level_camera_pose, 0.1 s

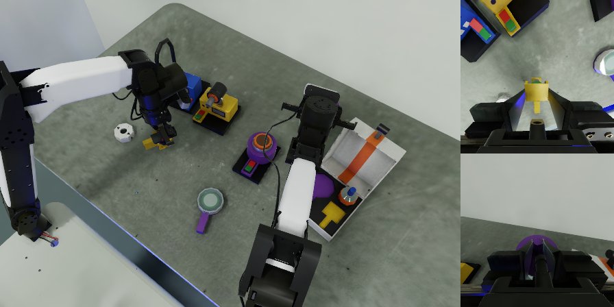R 228 638 517, 35 35 87, 93 0 -38, 18. L -182 738 479, -2 100 -1, 45 0 -89, 44. Camera 821, 0 87 50, 100 0 0
R557660379535535587593500462018 L454685370498600499545500411044

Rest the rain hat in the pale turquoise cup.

R557663380535537586593500463004 L458682367514598490554483417033
